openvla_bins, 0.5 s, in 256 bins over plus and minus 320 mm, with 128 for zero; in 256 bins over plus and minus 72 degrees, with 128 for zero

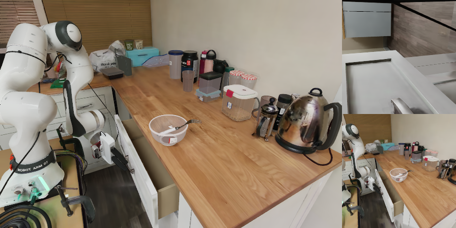R -228 247 890, 74 57 -36, -19 68 71, 59. Camera 484, 0 -88 -48

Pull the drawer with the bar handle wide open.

123 127 130 130 130 132 184
